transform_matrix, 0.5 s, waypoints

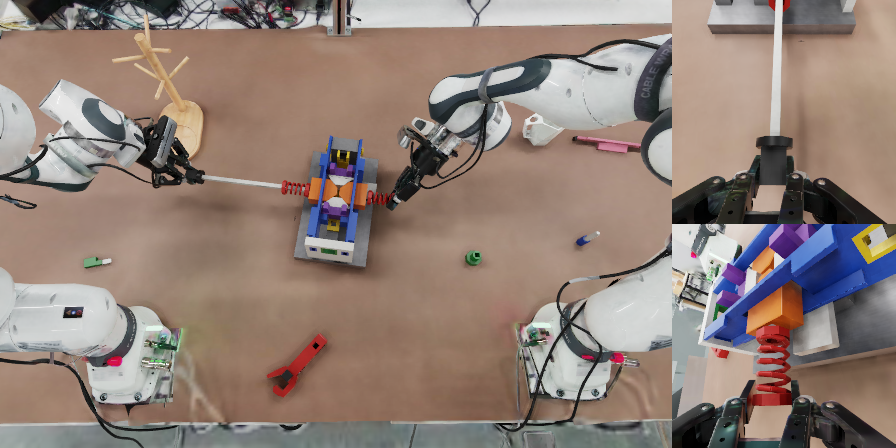R 314 -120 102, -54 58 -62, 70 -9 -70, 34. L 393 402 100, -7 -51 -86, -99 14 0, 24. Camera -86 22 1039, 34 0 -94, -1 -100 0
right matrix: 0.462 0.704 -0.538 0.314 0.812 -0.093 0.576 -0.120 0.355 -0.704 -0.615 0.102; gripper: 0.034
left matrix: -0.122 -0.990 -0.072 0.393 -0.849 0.141 -0.510 0.402 0.515 -0.001 -0.857 0.100; gripper: 0.024

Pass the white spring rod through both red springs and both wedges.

right matrix: 0.472 0.699 -0.536 0.314 0.809 -0.103 0.578 -0.115 0.349 -0.707 -0.614 0.102; gripper: 0.000
left matrix: -0.121 -0.990 -0.072 0.393 -0.848 0.141 -0.511 0.402 0.516 0.000 -0.857 0.100; gripper: 0.000
